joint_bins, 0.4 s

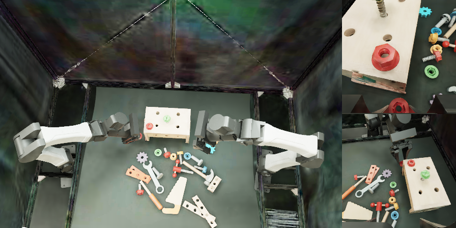R joints 0 73 81 -48 1 0, 64 -130 265, 15 75 -64, 98 -19 1, 74. L joints 17 79 40 -4 10 12, 135 136 63, 16 -73 -67, -98 -18 -4, 31. Camera -274 -38 1347, 38 1 -93, 2 -100 0

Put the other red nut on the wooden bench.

128 128 128 128 128 128 255 128 128 128 128 128 128 0
